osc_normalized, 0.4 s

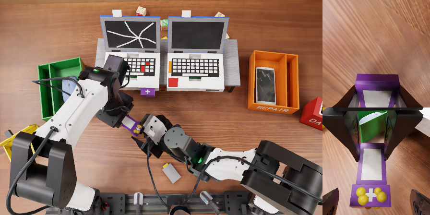R 220 97 92, 50 76 -43, 83 -55 -1, 73. L 257 160 87, -7 -9 -99, 83 -56 -1, 38. Camera 24 27 902, 31 1 -95, -2 -100 -2

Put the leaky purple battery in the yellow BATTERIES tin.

[-0.036, -0.060, 0.032, -0.005, -0.001, -0.010, -0.54, 0.000, 0.000, 0.000, 0.000, 0.000, 0.000, 1.00]
